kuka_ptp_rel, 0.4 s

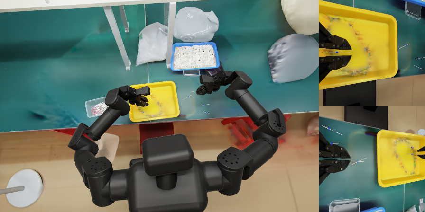R joints -48 -58 57 -85 -10 14 70, 484 -264 102, 0 45 -89, 100 2 1, 5. L joints -37 34 -50 -102 -14 47 -73, 442 79 74, 0 -45 -89, -100 -2 1, 17. Camera 56 14 1231, 30 -2 -96, -7 -100 -1

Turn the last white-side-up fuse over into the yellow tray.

R: PTP_REL {A1 11.64, A2 3.22, A3 -10.37, A4 -0.22, A5 -13.46, A6 -8.80, A7 -3.06}
R: GRIP(2.2)
L: PTP_REL {A1 10.30, A2 2.35, A3 15.97, A4 3.54, A5 16.24, A6 -19.42, A7 2.18}
L: GRIP(17.9)
